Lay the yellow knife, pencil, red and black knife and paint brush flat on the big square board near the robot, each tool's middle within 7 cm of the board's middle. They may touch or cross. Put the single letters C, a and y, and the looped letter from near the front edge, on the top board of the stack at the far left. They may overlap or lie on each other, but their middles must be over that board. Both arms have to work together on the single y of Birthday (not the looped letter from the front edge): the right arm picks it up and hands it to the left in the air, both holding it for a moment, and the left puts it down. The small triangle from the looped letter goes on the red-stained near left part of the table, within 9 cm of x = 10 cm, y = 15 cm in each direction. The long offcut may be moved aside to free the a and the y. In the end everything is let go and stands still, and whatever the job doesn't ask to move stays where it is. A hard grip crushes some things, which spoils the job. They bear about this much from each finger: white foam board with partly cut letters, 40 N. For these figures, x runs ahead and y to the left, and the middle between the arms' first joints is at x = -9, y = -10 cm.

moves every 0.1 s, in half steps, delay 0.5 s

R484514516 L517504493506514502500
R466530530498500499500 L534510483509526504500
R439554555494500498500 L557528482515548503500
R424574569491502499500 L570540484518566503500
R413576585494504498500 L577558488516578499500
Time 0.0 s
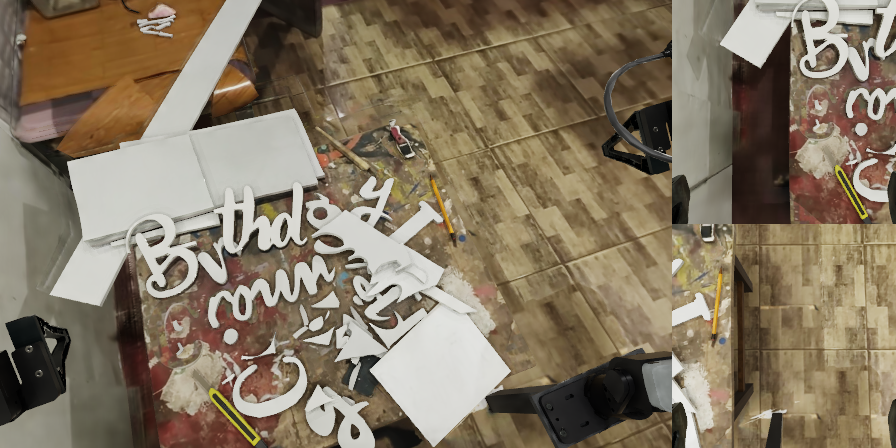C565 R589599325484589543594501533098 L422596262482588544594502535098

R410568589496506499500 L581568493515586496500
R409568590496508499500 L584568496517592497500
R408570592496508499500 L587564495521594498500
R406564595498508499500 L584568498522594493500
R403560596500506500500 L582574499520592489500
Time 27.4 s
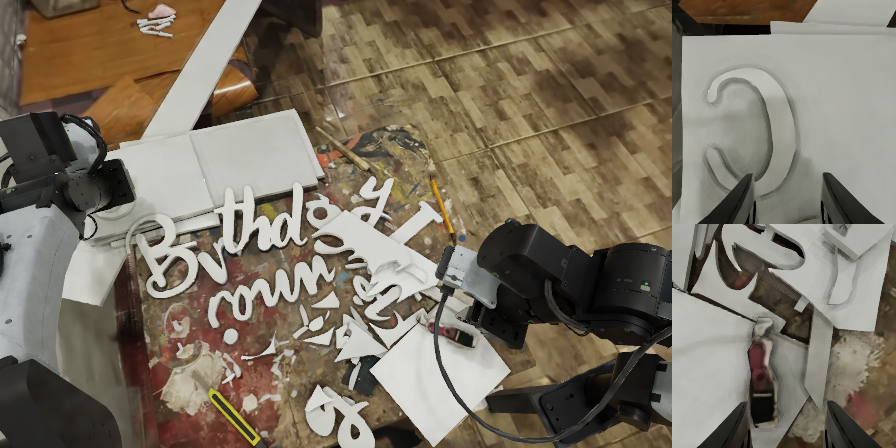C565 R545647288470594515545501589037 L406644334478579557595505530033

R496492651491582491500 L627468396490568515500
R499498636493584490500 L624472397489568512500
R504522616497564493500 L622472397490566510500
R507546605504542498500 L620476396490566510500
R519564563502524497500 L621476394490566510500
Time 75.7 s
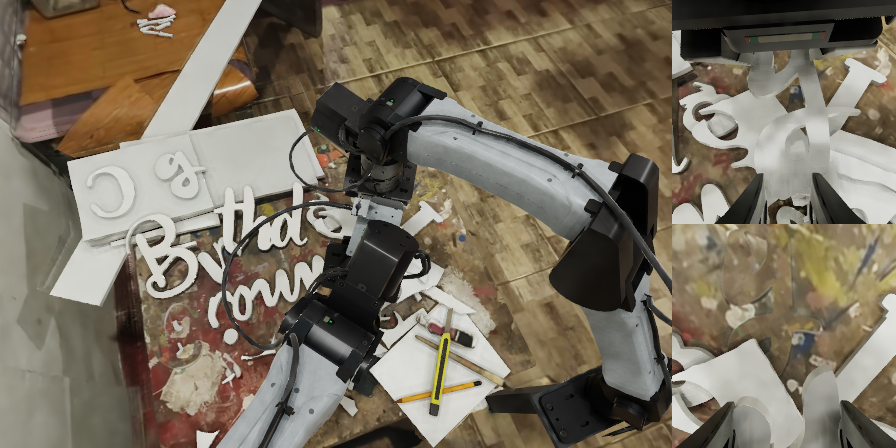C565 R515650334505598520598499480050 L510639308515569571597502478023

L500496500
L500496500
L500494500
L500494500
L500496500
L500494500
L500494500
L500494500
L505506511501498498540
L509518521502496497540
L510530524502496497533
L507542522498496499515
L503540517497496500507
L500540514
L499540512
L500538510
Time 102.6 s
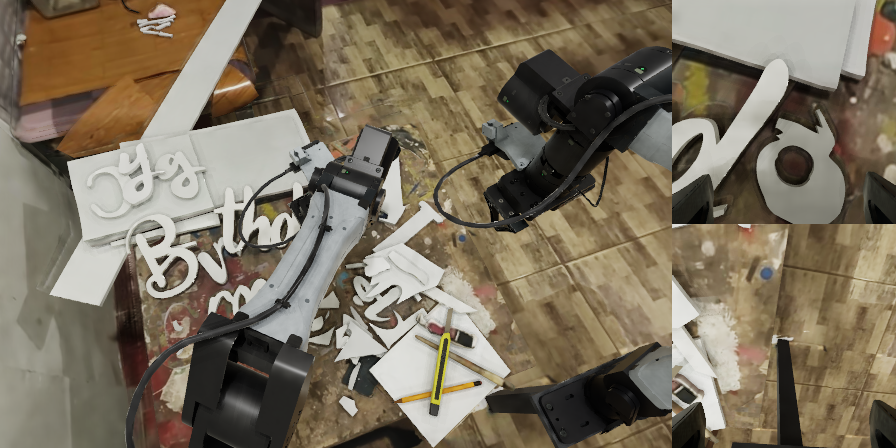C565 R565632316503600502587497549080 L490658335468584544582501558074

R502494480497494505500 L493502500
R501494481497494505500 L493502500
R501494481497494505500 L493502500
R501494481497494505500 L493502500
R501494481497494505500 L493500500
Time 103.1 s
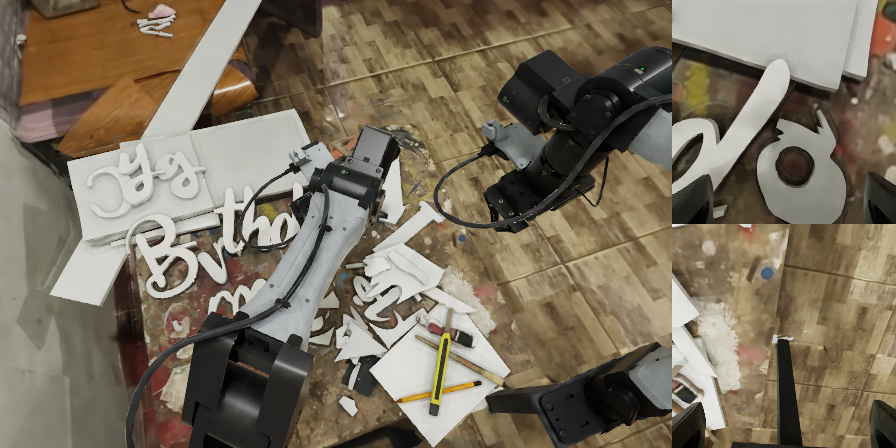C565 R565632316502600502587497549080 L489658335468584544582501558074

R501494481497496505500 L493500500
R501494481497496505500 L494500501
R502494484
R502492484
R502492487
R502492487
R502492487
R502492487
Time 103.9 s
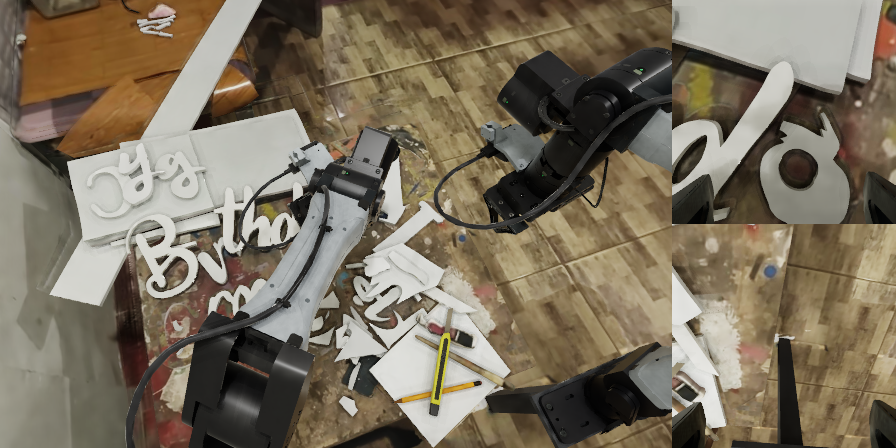C565 R565633316502600501587498550080 L489659335466583544581502558074

R502492487
R502492487
R500494490
R500498493
R501500496
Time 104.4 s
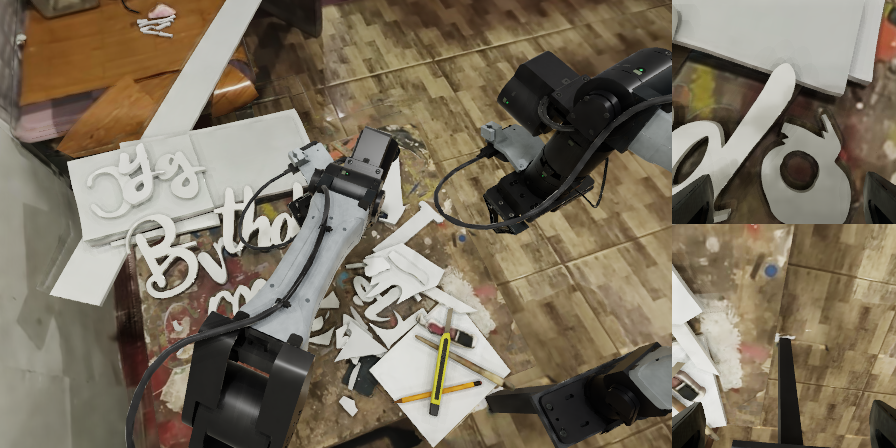C565 R565633316502600501587498550080 L489658335466583544581502559074

hold
hold
hold
hold
L508518503500496500500
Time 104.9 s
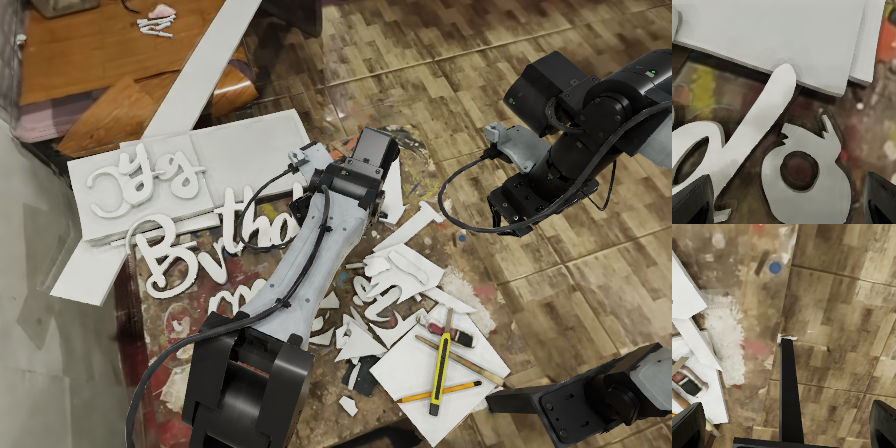C565 R565632314500600501586500551080 L488658335466583544581502559074

L515536506500492500500
L519548508500492500500
L522542511501492498500
L523520516508496496500
L525506520511498495500
L521518512508500496500
L518530505
L516530499
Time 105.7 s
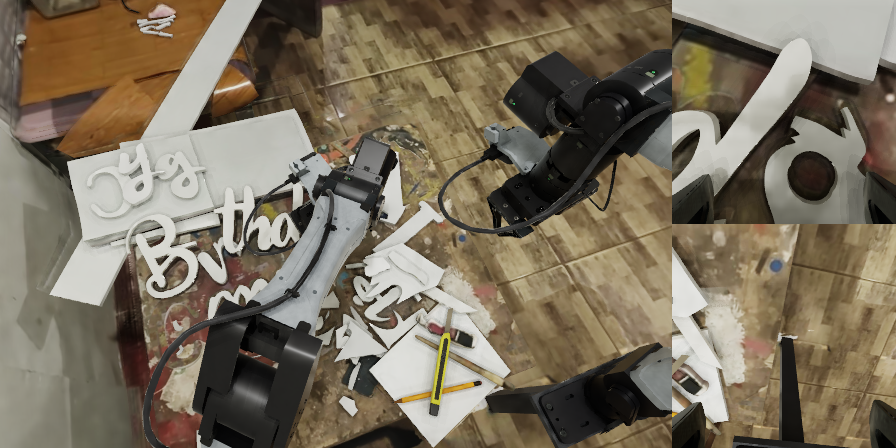C565 R565632314500600501586500551080 L487667334462584539578506562074

L514532490494504498500
L515530489492504497500
L515530489492504497500
L515530489492504497500
L515530489492504497500
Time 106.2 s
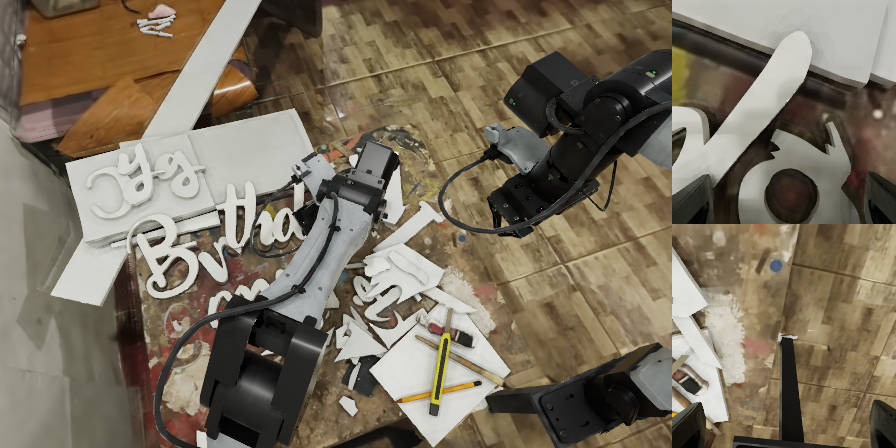C565 R565632314500600501586500551080 L489669337462581544576501565075

L515530489492504497500
L515530489492504497500
L514528490492504497500
L512528489492504497500
L512526489492502497500
L512524489491502496500
L512524489491504496500
L515522493493504495500
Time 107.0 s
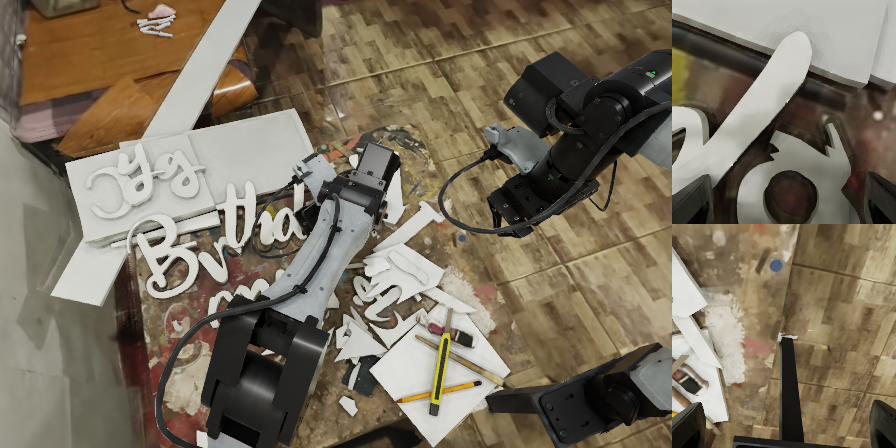C565 R565632314500600500586500551080 L489669337461581545576501565075

L513522492492502494500
L515486496499504492500
L520446507509504487500
L521406519516504484500
L521368532523504482500
